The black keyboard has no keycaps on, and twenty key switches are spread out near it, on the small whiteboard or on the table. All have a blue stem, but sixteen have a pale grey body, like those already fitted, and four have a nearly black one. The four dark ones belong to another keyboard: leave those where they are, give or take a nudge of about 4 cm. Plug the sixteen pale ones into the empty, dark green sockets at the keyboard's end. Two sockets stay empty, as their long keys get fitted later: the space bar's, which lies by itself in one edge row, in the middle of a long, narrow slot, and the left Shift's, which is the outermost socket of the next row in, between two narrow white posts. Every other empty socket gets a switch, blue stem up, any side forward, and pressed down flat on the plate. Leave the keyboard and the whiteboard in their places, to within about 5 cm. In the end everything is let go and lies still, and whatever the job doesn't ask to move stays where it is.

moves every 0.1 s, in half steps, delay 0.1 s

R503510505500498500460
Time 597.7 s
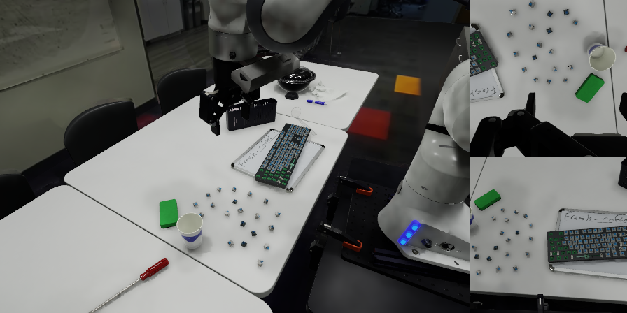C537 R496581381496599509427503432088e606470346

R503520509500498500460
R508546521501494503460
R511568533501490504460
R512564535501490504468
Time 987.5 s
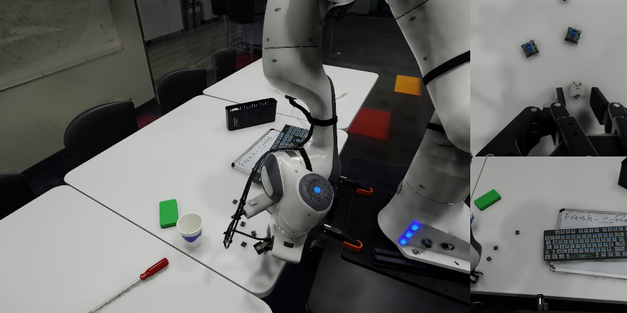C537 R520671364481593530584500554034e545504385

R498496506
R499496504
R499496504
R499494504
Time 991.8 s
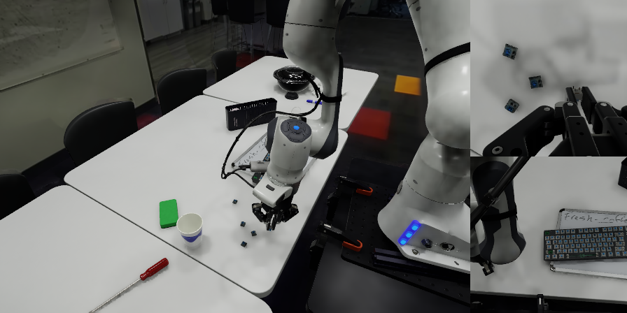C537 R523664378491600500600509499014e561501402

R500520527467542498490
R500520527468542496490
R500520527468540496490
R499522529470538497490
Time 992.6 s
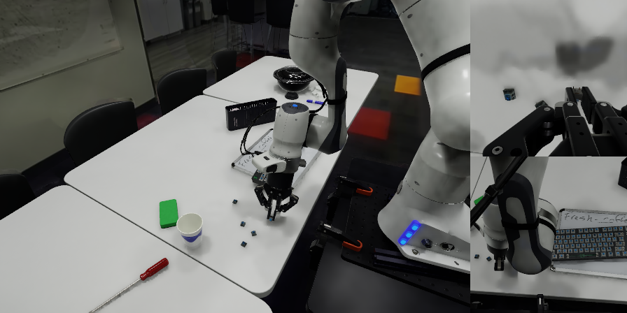C537 R524664385486596476591503459014e558507405

R503538511490510497490
R505538506495504496490
R503538503
R501536503
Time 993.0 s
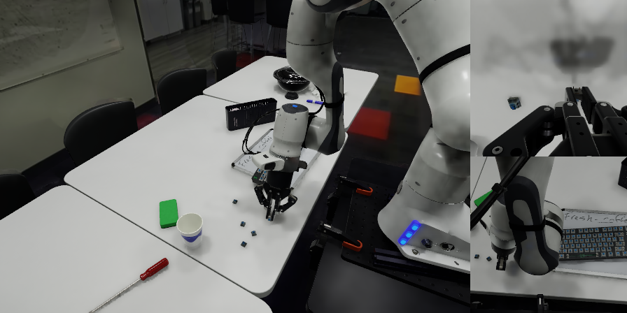C537 R524666386485595473589501454014e556510406

R501534503
R501532503
R501530503
R499526502
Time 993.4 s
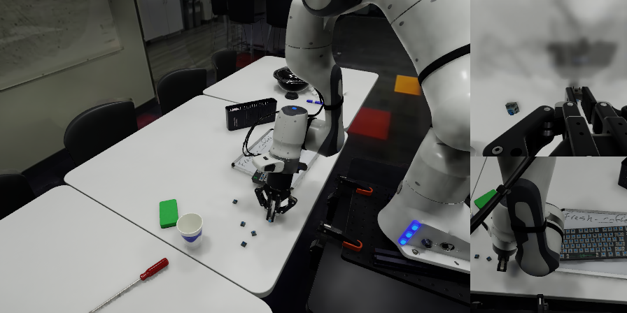C537 R525668386486595473589500454014e556512407

R497524501e502524520
R496524501e503522518
R497524501
R501524503
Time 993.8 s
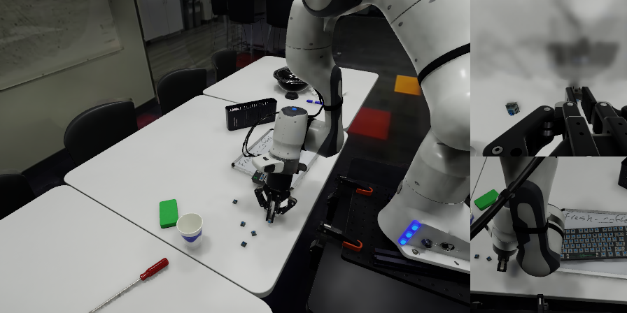C537 R524668386485595472589500454014e556513408

R503518503
R502510501
hold
hold
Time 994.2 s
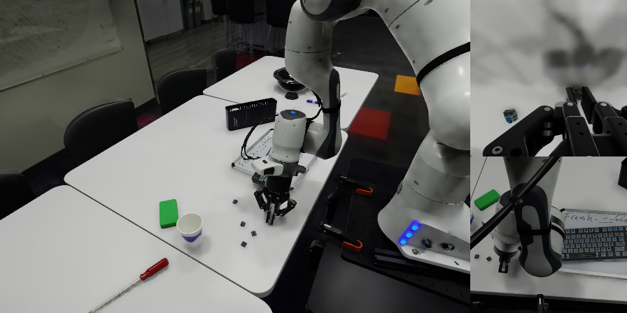C537 R524671386486595472589500455014e556515409

hold
hold
R500500500503500499514
R500500500501500498508
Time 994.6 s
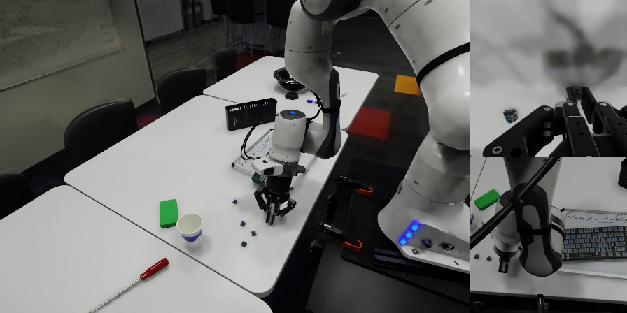C537 R524671386486595472589500455014e556515409

R500500500501500498512
R500500500500500500505e500500500
R503488499500498500511e500490492
R503476499500498500508
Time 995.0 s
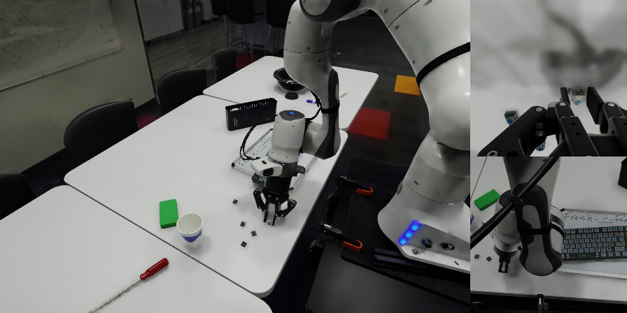C537 R524671387487595473589500455028e556515409

R501474498507500498506
R496472499513500493500
R497476497524500489500e485442441
R499476491535500484500e471432413
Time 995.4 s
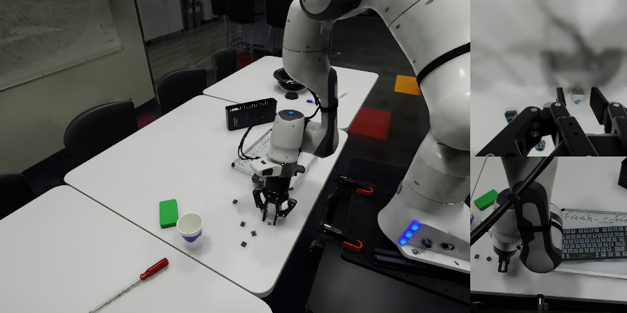C537 R524671387489597476589499455034e554513405

R500476487542500480500
R501474484545502478500
R503474484546502479500
R507474485547502477500
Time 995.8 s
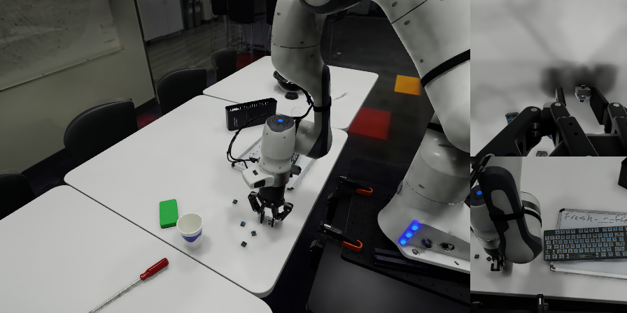C537 R522671385499600497590500457034e547507392

R512474489545504478500
R518474495545504478500
R523476499538502478500
R523480501531502481500
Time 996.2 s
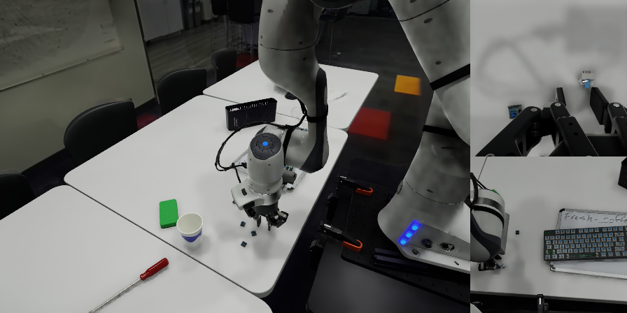C537 R520671383509597521589502455034e542503377

R521486498521500486500
R523490499514500488500
R522494503507502492500
R520496502502504492500
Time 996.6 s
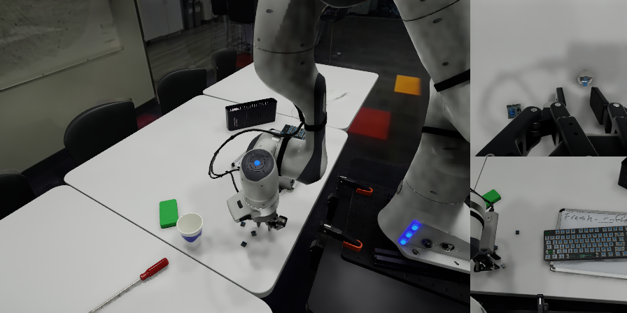C537 R520671383513594531590502456034e541502371

R519498500500504494500
R519502500
R518502497
R518502497
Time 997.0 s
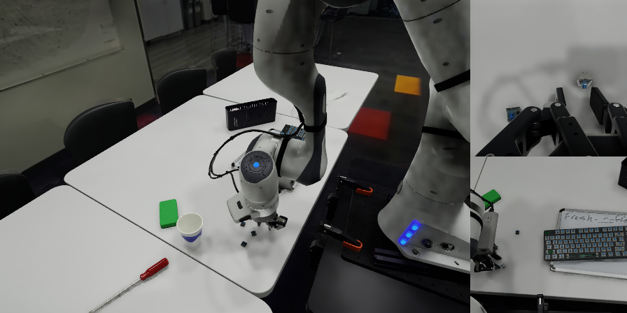C537 R521671383514594531590502456034e541502371

R516502497
R515500498
R515500498
R513500498
R513500498
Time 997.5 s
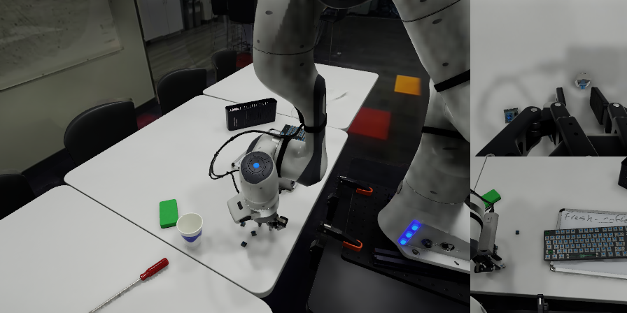C537 R521671383515594531589501455034e541502371

R511498497
R509498499
R507496498
R504496499
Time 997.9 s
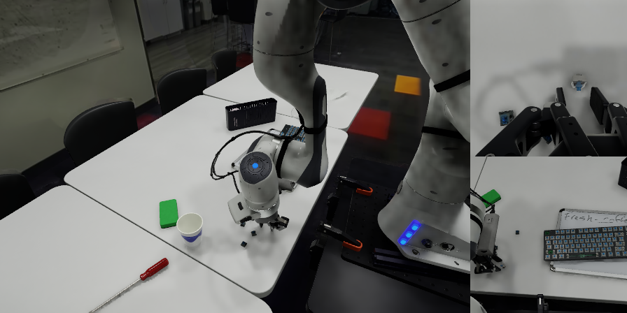C537 R523672383516594530589499455034e541503371

R502496501
R499496502
R497496501
R497496501
R497496501
R497496501
R497496501
hold
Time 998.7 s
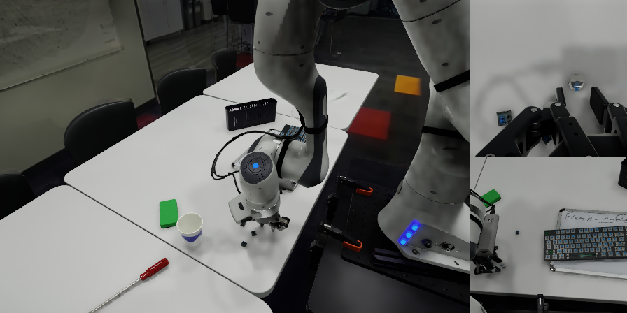C537 R523671383516594530589499455034e541502371

hold
hold
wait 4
R501500498500500500482
R499500497500500500482
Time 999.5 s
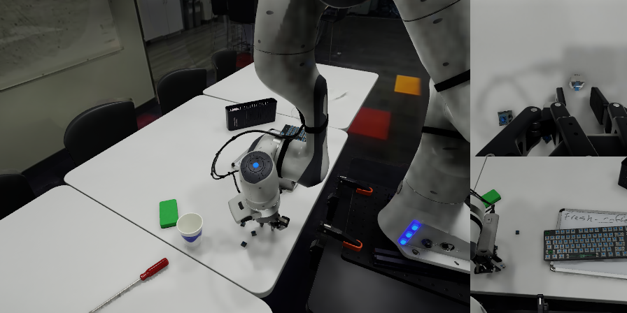C537 R523671383516594531589499455031e541502371

R499502497500500500475
R501502498500500500485
R501502498500500500493
hold
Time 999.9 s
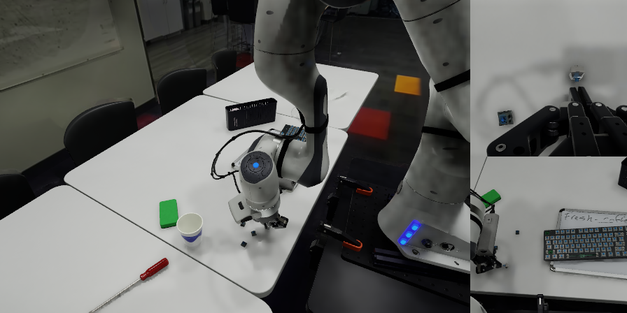C537 R523671383516594531589499455006e541502371

hold
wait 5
R500502500500500500493
R500502500500500500493
R500502500500500500495
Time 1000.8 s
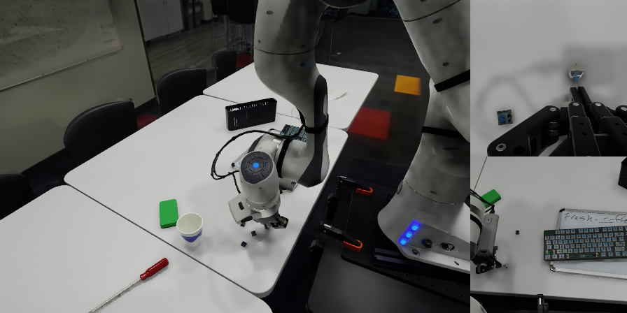C537 R523671383516594530589499455000e541502371

hold
hold
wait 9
R500498500501500503534
R500496500501500503534
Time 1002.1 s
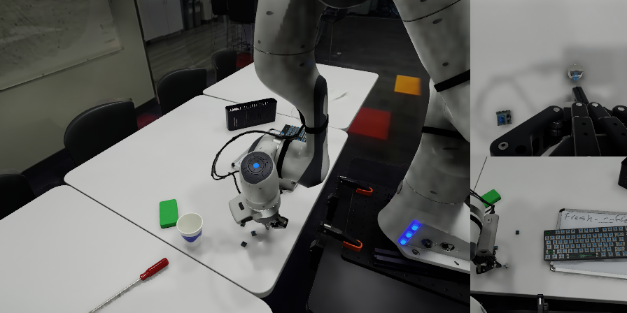C537 R523671383516594530589499455003e541502371

R500496500501500503532
R500496500500498500522
R499496502500498500513
R501496503
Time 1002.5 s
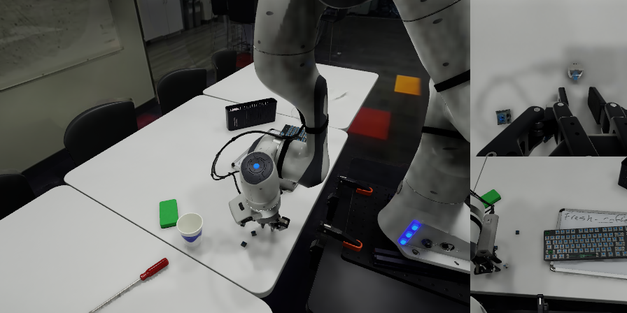C537 R523671383516594531589499455034e541502371

R501496503
R499496502
R499496502
R499496502
R499496502
R499496502
R499496502
R499496502
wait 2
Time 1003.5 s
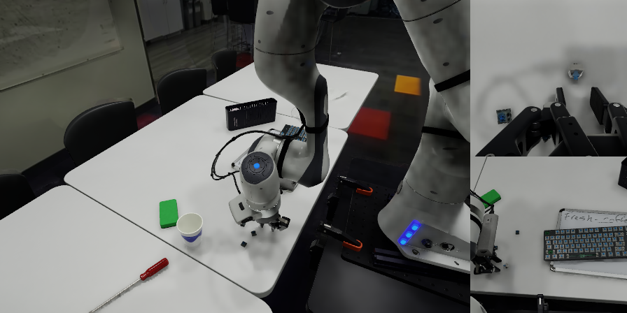C537 R523671383516594531590500456034e541502371

hold
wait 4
R503502503
R504502508
R505504512
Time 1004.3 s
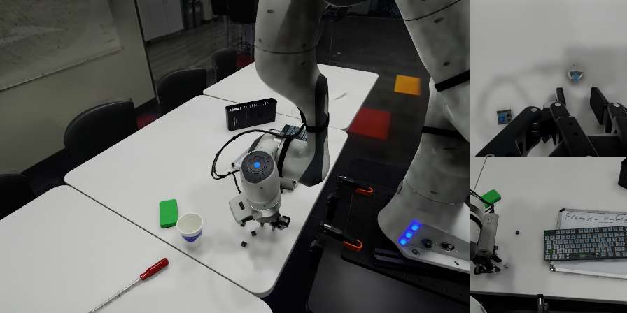C537 R523671383516594531590499456034e541502371

R504504514
R503504509
R501504504
R500504500
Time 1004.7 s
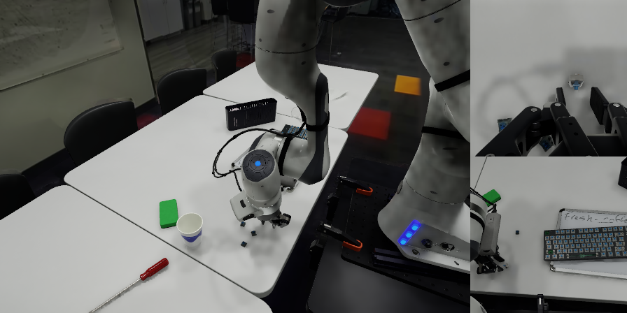C537 R524671385516593532590500456034e541502371

R499504497
R499504497
R499504497
R499504497
R499504497
R499504497
R499504497
R501504498
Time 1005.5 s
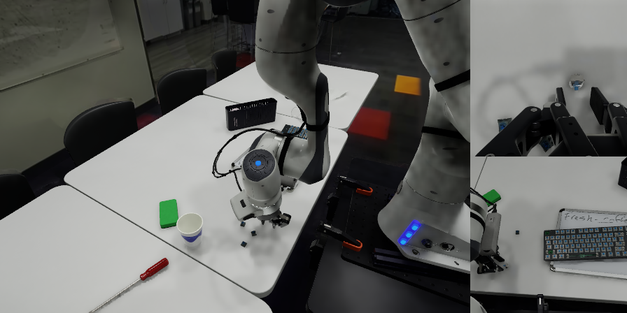C537 R524671385516594531590500456034e542502371

R501504498
R501504498
R501504498
R501504498
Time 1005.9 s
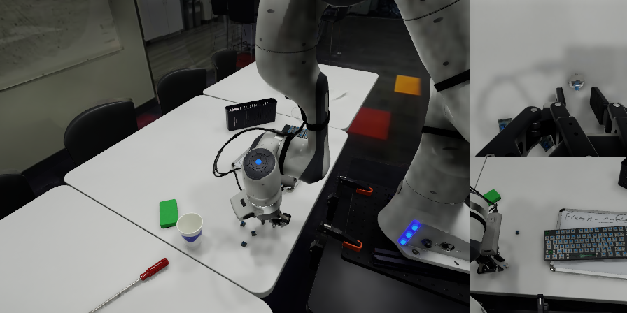C537 R524671385516594531590499456034e542502371

R501504498
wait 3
R496500501
R496500501
R496500501
R496500501
hold
hold
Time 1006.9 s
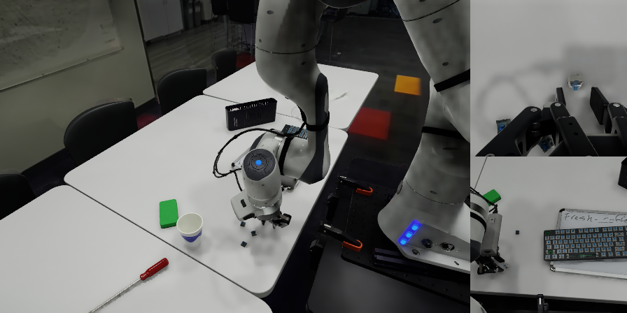C537 R524671385516594531590499456034e541502372

hold
hold
hold
R500502500500500500473
R502504501500500500473
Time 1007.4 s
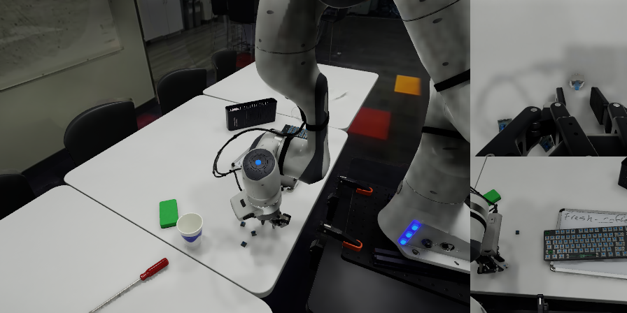C537 R524671385516594531590500456031e541502372

R502504501500500500475
R502502501500500500485
R500500500500500500494
hold
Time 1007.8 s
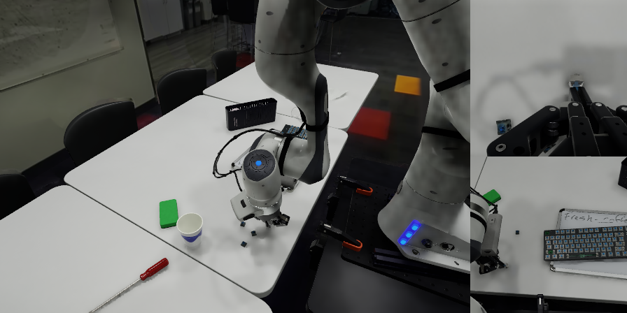C537 R524671385516594531590499455006e541502372

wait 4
R500500500500500500490
hold
R500500500500500500495
hold
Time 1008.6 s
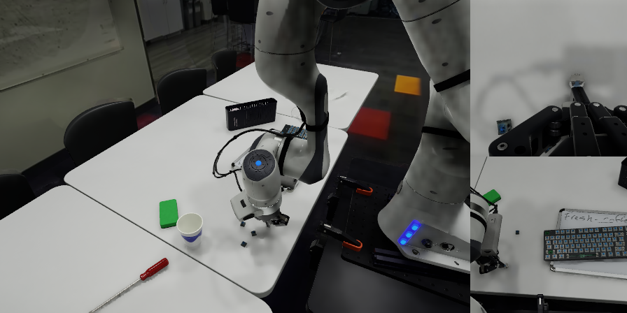C537 R524671385516594531590500456003e542501372

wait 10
R500454500
R500408500
R500382506495500503498
R508366513491500503498
R519390533479500506498
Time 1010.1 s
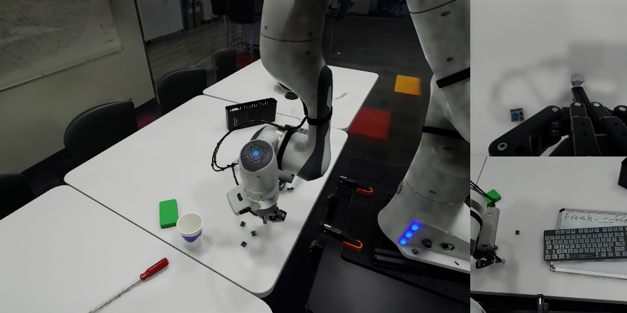C537 R520662385513595528590501455003e548496373

R524420545467500511498
R522452557458502514498
R518474564453502517498
R509486564453500517498
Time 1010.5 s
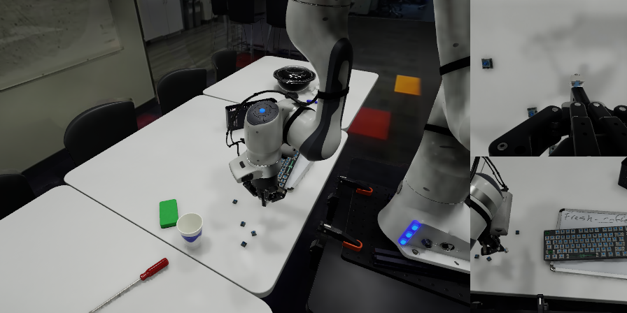C537 R521653394507599511589499454003e562488382

R507490544467498513498
R503496537466498514498
R500500515474496511498
R493502521467496513498
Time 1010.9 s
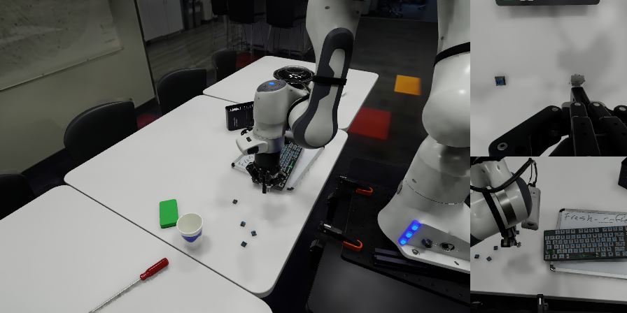C537 R521652403499600495589499454003e574489397

R492504537460496513498
R489506555453498515498
R486508565448498519498
R480510563445498522498
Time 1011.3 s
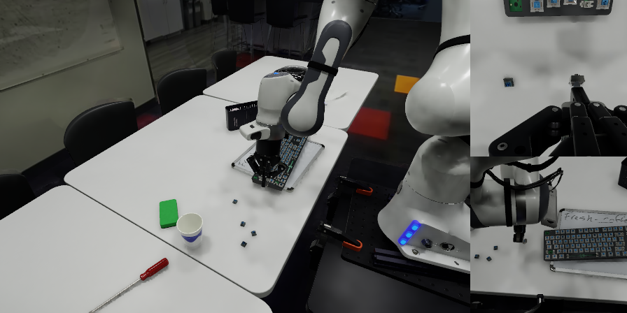C537 R521651412493597478589496454003e589496410

R472510556442498524498
R465508552442498526498
R460504546442498526498
R462502526454496521498
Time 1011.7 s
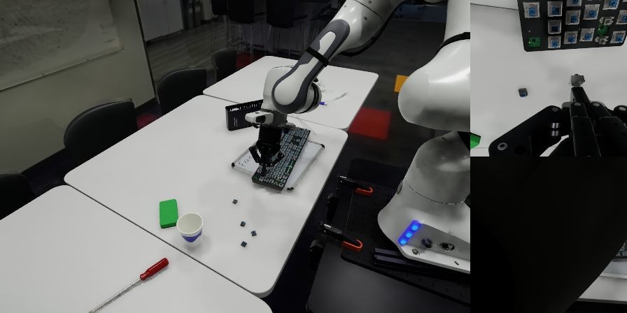C537 R521652424484589457589494454002e606509423

R463504518458496520498
R465504510460496519498
R470500503464494516498
R474500504467494517498
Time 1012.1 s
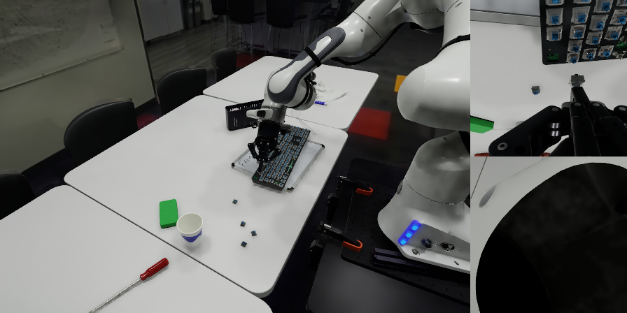C537 R518654430478580444589493455002e612521429

R477502501470496516498
R480500498472496514498
R482498492477496512498e494540513
R483498488480494510498e491532510
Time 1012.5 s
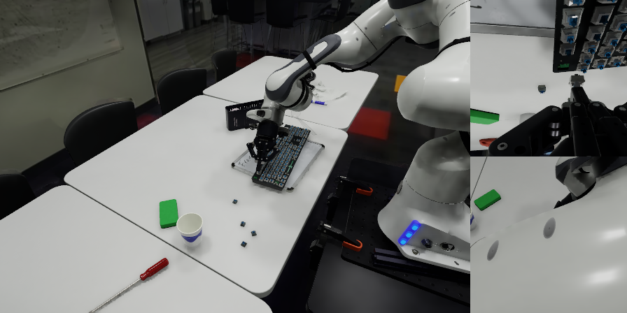C537 R517656433475574437589492455002e614529432

R485500487482494509498
R488502486485494508498
R489502482487494507498
R491502481487494507498
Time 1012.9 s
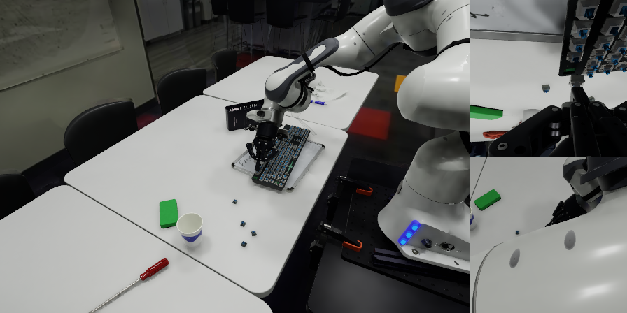C537 R516658434473571435589493455002e614533433

R492498479490492505498
R495496477491492503498
R495494477491492503498
R496492478491492503498
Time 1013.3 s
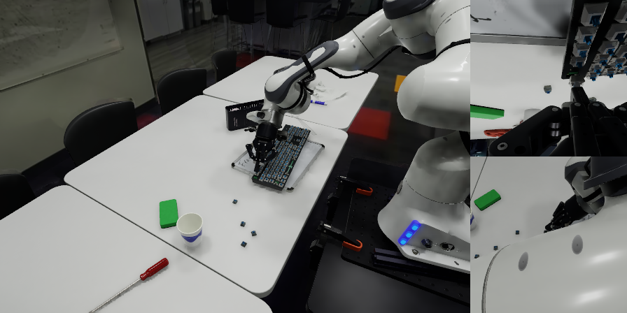C537 R516658434472570435589493455002e614535433

R496492478491492503498
R495494484493494502498
R495498488
R499498496
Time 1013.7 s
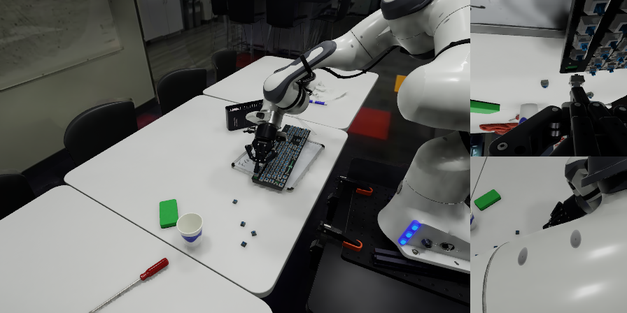C537 R515658431473567431590493458002e613535433

hold
R506498502
R506498502
R504498501
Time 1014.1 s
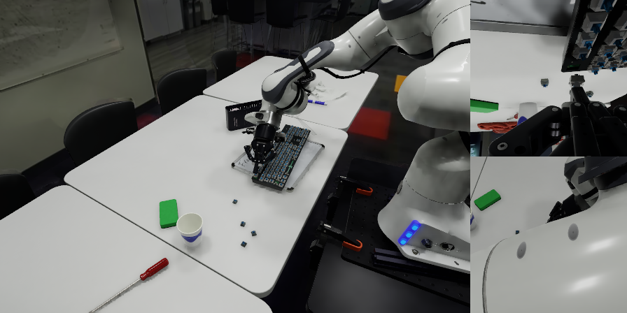C537 R515658431473567431591493458002e612535433

R504498499
R503496499
R503496499
R503496499
R503498499
hold
R503498497
R501498496
R501498496
R501498496
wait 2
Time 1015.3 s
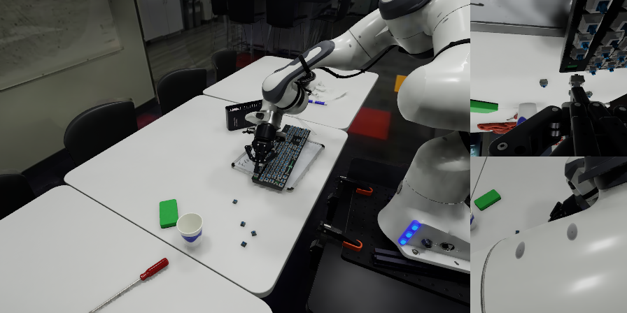C537 R515658431474567431591493458002e612535433

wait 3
R496502505
R495506509500504500498
R495508509
R495510509
R495512509
R494516506
R494518506
R494520506
R492522506
R492522506
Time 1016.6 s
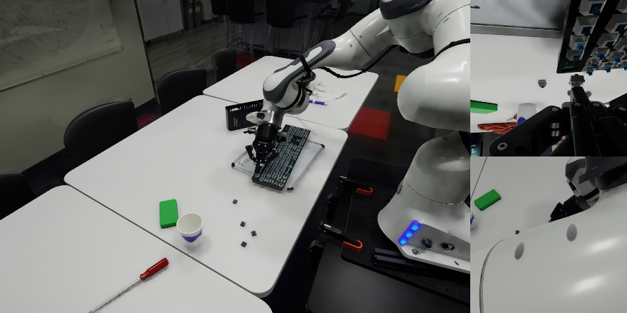C537 R516658431474567431590492458002e612534433

R490522505
R489522507
R487522507
R487520507
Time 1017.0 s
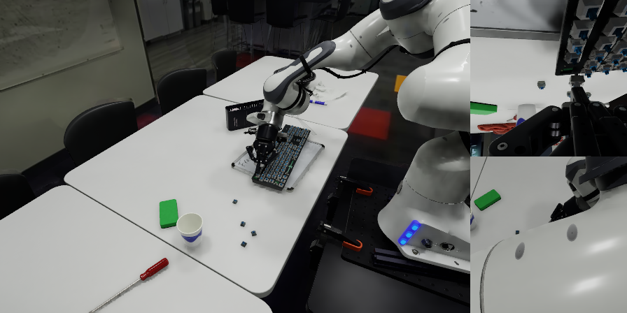C537 R517658431473567431590492458002e612535433

R487518508
R489516509
R489514507
R492510506
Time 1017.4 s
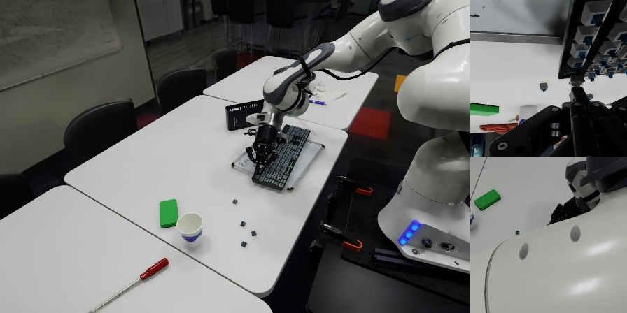C537 R516660432472567431590492457002e612536434

R497508503
R499504502
hold
R502504501
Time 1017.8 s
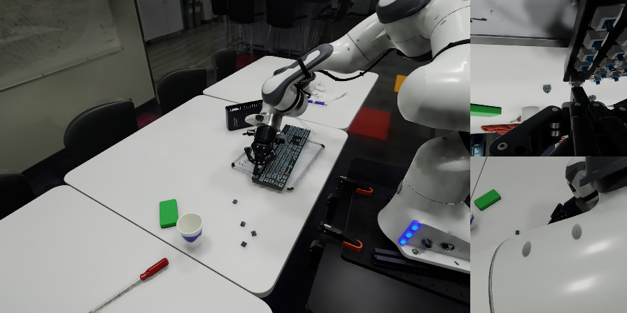C537 R514660432473567431590493457002e611537434

R504502501
R504502501
R504502501
R504502501
R504502501
R504502501
R504502501
R502502501
R504502501
R502502501
R502502501
R499502497
R493502496
R491502495
R487502496
R487502496
R485502495
R487502496
R487502496
R489504496
R490504497
R492506500
R492508500
R492502500
R492502500
R492502500
R492502500
R492502500
R492502500
R492502500
R492502500
R498502499
R505502497499500504498
R508502496
R512502495498500508498
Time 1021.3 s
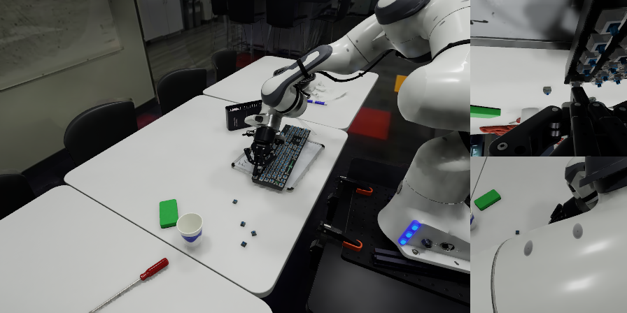C537 R514661432473567431590493458002e611538434

R514502494496502511498
R516502495493502515498
R517502493493502517498
R517502493492502518498
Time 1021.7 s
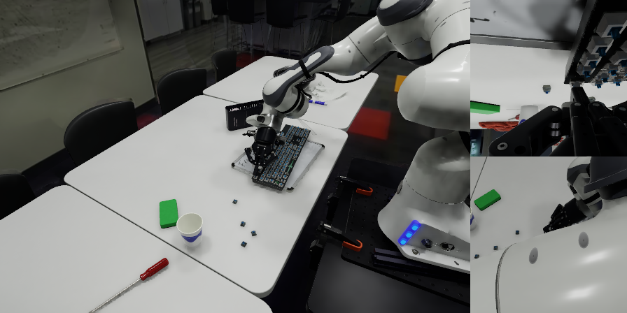C537 R515661432470565430591498458002e613539434

R514502494491502516498
R513502493491502514498
R510502495492502512498
R508502494493500508498
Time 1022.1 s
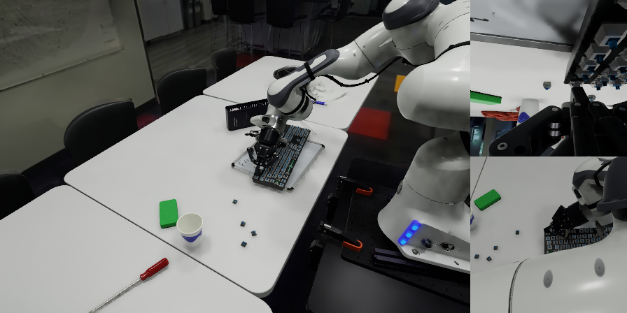C537 R516661432465562430590504458002e617542434

R508502494494500505498
R506502494495500503498
R506502494
R506502494
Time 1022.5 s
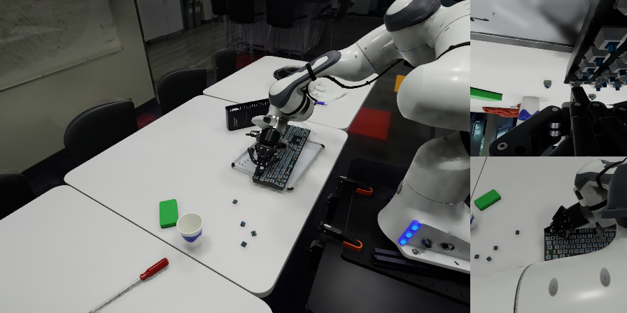C537 R516661432464561429590505458002e618543434

R506502494
R506502494
R506502494
R506498495495500503514
R503494497495500503509
R506476495495500503508
R504458493
